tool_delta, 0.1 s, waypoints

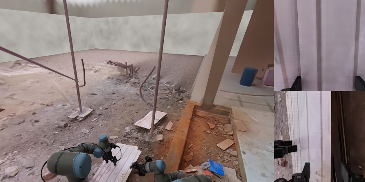R -35 1117 848, -71 61 35, 57 79 -23, 54. L -238 1153 933, 20 98 -5, 89 -20 -42, 88. Camera 1238, 0 40 92, 100 0 0

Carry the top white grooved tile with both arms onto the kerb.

R490516504496500501499 L500500500500500500499
